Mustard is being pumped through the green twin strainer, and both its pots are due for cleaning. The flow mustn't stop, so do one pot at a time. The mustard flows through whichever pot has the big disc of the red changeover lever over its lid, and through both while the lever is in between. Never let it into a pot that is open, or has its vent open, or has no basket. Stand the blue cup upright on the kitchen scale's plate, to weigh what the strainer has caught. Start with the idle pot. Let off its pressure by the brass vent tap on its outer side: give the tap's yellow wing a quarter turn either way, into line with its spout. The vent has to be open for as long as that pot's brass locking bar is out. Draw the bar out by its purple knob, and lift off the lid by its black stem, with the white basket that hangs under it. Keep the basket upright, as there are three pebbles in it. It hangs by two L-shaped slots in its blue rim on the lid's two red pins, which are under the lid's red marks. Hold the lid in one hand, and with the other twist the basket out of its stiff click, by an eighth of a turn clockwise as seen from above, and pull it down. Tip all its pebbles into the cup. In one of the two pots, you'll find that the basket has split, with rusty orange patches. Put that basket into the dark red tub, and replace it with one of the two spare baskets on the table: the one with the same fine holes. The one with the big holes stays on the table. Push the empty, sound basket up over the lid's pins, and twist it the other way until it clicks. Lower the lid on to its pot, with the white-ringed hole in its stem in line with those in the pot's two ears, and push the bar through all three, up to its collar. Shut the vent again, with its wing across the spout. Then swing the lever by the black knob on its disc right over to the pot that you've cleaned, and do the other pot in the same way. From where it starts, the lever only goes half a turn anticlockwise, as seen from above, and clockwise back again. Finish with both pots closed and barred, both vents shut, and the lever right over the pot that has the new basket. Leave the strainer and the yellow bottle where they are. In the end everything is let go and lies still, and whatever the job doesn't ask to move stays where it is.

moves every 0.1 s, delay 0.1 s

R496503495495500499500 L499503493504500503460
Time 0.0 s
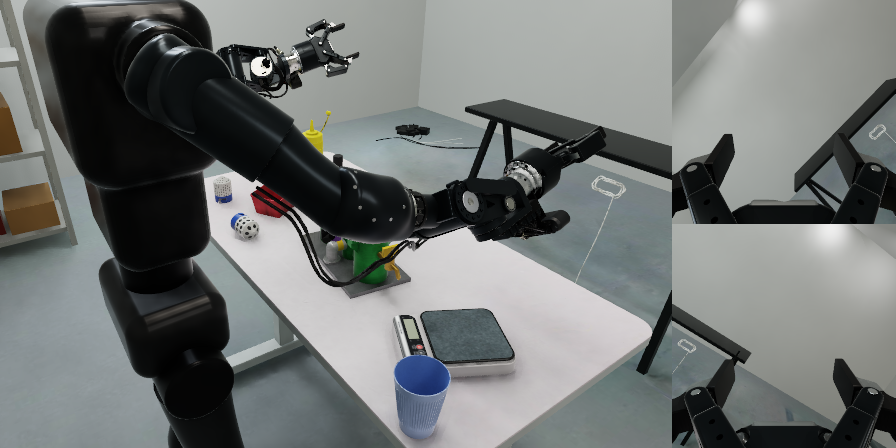C529 R611576468576477561542445427087e511575393 L516559616590474536458426552088e407564556

R491506490490501499500 L497505487507501506460
R481513475479502497500 L493512472515503514462
R472519466470501495500 L489517461523503520482
R467523458464499494500 L486519453527505522493
R464523458462498494500 L486520450529506522500
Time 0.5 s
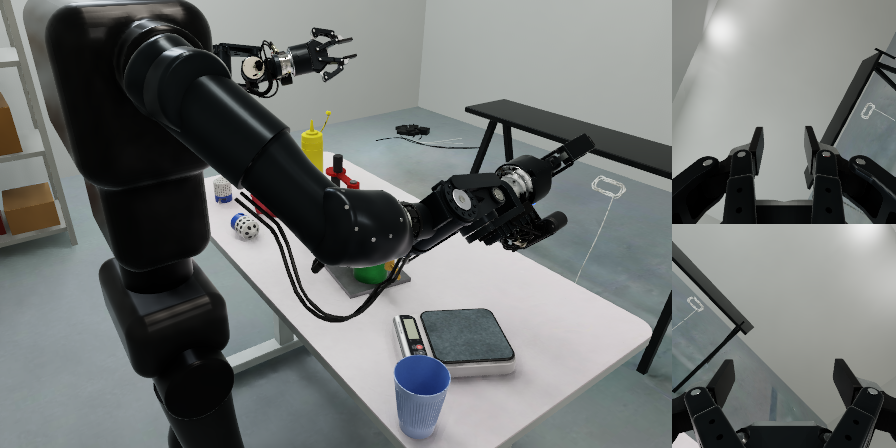C529 R601583456576498565536419455087e507570374 L514565600596489526482405526039e396562559

R464524456462496494500 L486520449530508522500
R463524457462493494500 L486520448530510521500
R465525456463491494500 L486519450530512519500
R464524456463489495500 L486519449530514518500
R465525455464487496500 L487517450530516516500
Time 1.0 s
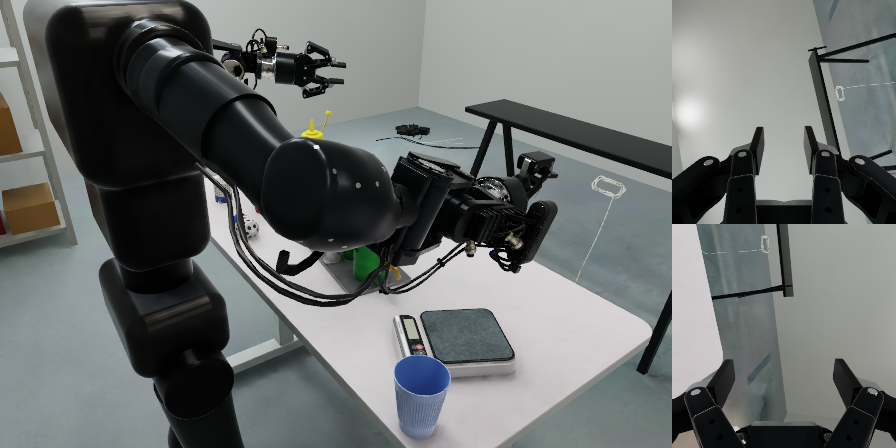C529 R585594437571530564528405513087e501550353 L508575576599514510516404478039e384554563

R465523455464485495500 L488516450530517515500
R465524454465483496500 L489516449529519514500
R464524455467481497500 L489515447529521512500
R464524455468480498500 L489515449528523511500
R464524455469478499500 L489516448527524510500
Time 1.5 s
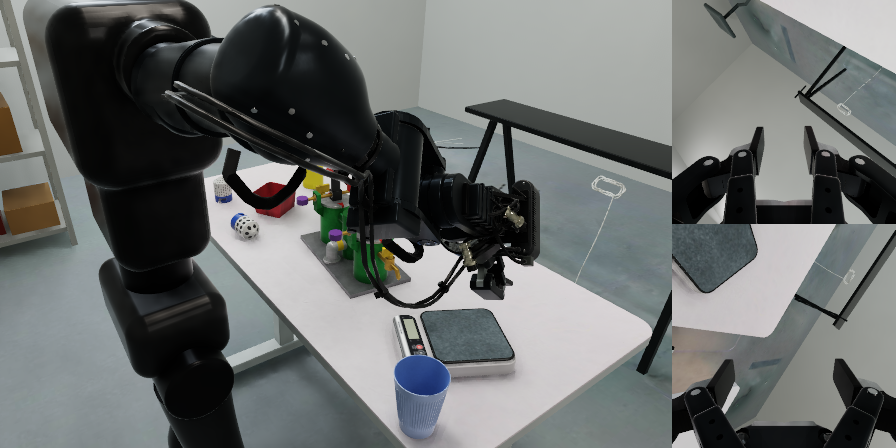C529 R565607412554565554503435576087e494525348 L501587547590542490519440422039e384545565

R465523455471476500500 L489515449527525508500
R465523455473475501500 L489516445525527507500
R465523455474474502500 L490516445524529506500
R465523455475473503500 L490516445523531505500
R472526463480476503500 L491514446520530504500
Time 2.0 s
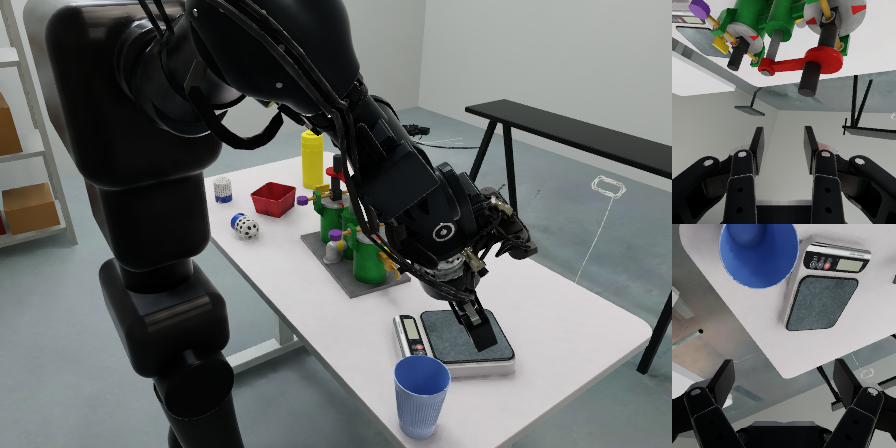C529 R547619391531588536461477589087e492516350 L495597522574562474480483403039e393542566

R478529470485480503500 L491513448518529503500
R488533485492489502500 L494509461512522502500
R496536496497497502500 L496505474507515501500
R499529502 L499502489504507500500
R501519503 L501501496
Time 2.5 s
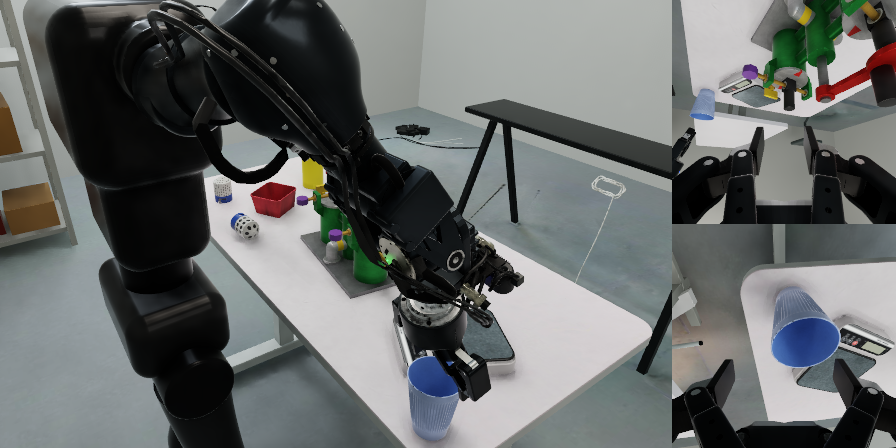C529 R541633383522593528446488583087e494522348 L492601506561571465450500413039e403541565

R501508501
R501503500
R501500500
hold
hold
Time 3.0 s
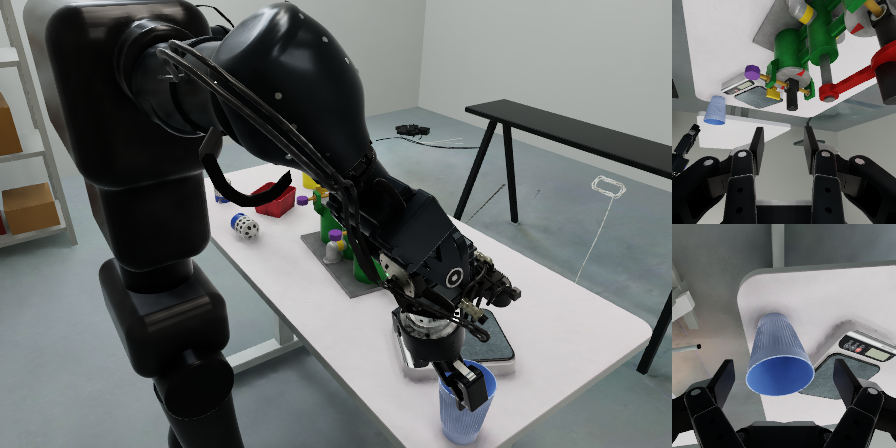C529 R541637383522593528446487583087e495527347 L492601505561571465449501414039e404541565

hold
R508500499
R514499497
R529499495
R539499493
R535498495
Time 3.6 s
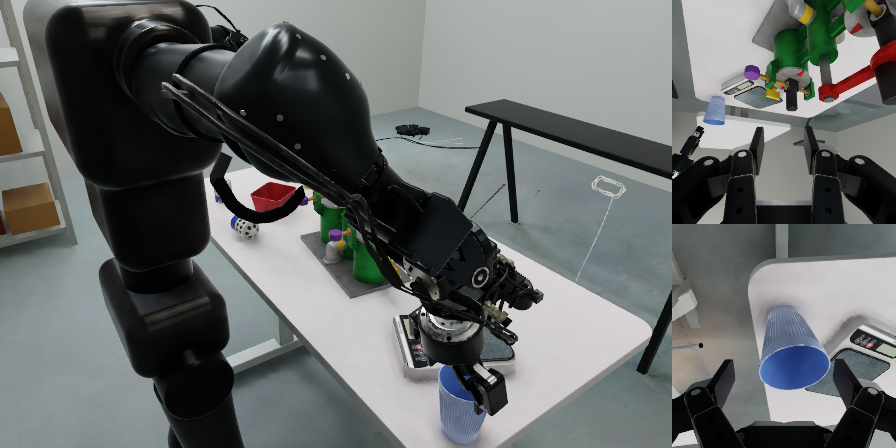C529 R549637381521594528446488583087e495531347 L492601506561571465449501414039e404541565

R524499498
R511500500
R504499501
hold
hold
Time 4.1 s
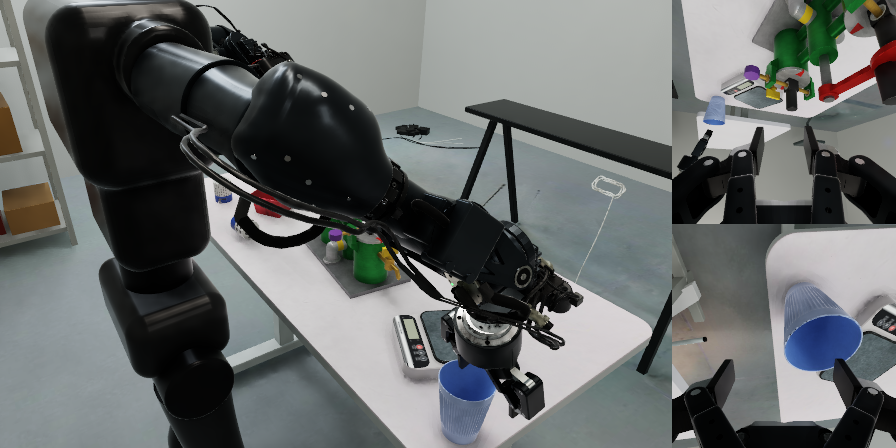C529 R557637380522593528446488583087e497537348 L492601506561571465449501414039e404541565

hold
R500504501500499500460
R500508501500499500460
R501516503500500500460
R501522503500500500460
R500518503500500500460
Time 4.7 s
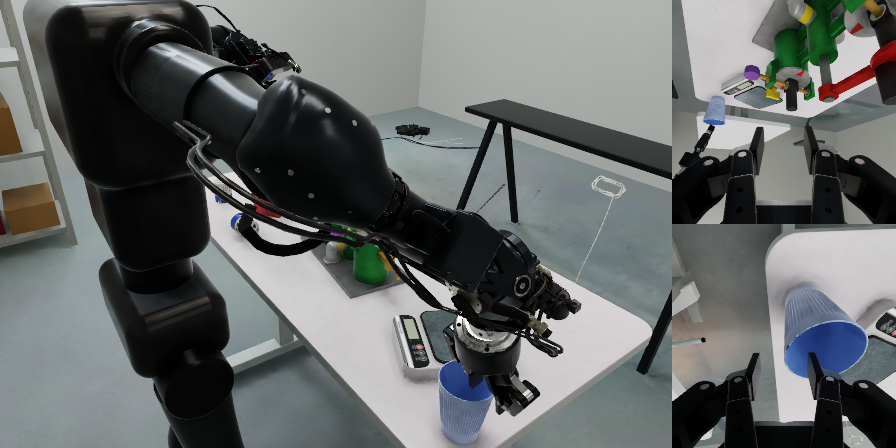C529 R557642381522593528445488583032e498540349 L492601506561571465449501414039e404541565

R500510502500500500469
R501504500500500499486
R501502499
R499496499
R499491499
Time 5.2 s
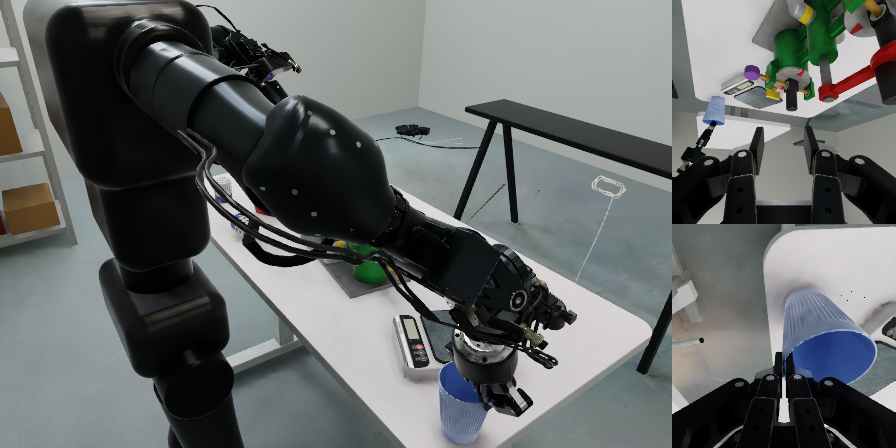C529 R558644382523593528445488583005e498542349 L492601506561571465449501414039e404541565

R499476501
R501464503
R506467519
R510476535499498500496
R514488557501496500496
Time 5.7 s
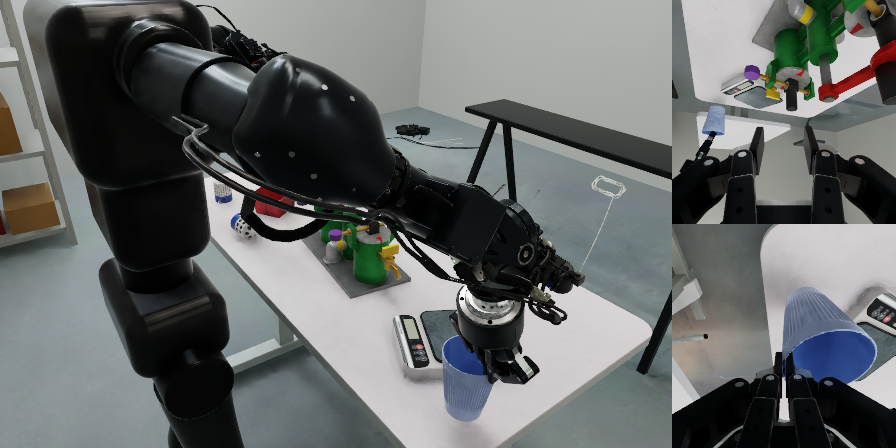C529 R559631388521594526446489583005e500539350 L492601506561571465449501414039e404541565

R518495568502496499496
R518499575503496499496
R518498574502497499496
R514502561502497500496e526517536
R511505549502497500496e522507533
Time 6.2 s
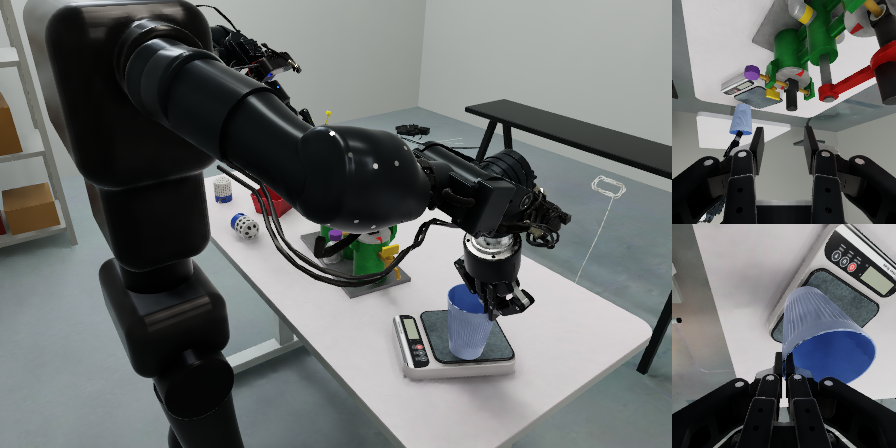C529 R566631417521594528441489580005e508551360 L492601506561571465449501414039e404541565

R508509523
R504512512
R501512501
R499509500e503495503
R499505500e503493502
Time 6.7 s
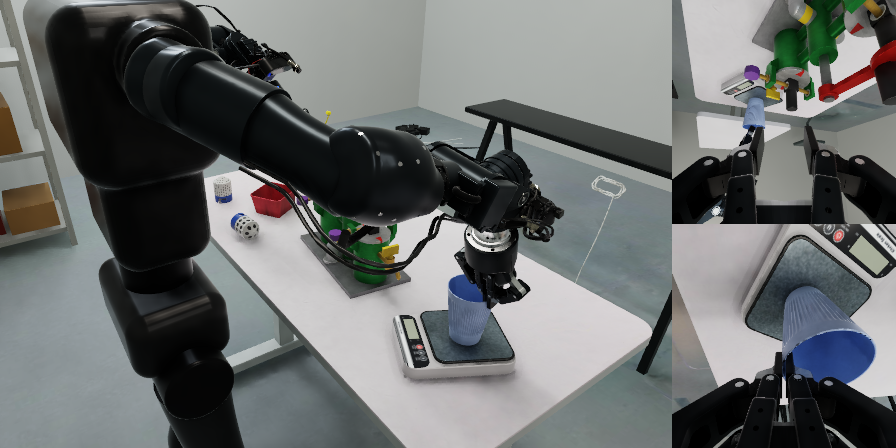C529 R569635427521593530440488579005e513554369 L492601506561571465449501414039e404541565

R500502498
R499502498
R499502498
R499502498
R499502498
R499502498
R499502498
R499502499499500500534
R499502499499500500534
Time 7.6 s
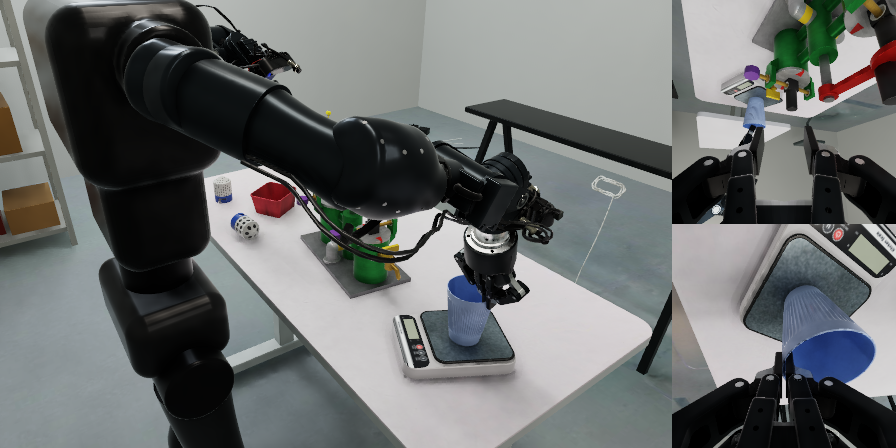C529 R569636426521593529440488579012e514552369 L492601506561571465449501414039e404541565

R499501500500500500526
R499500501500500500508
hold
hold
hold
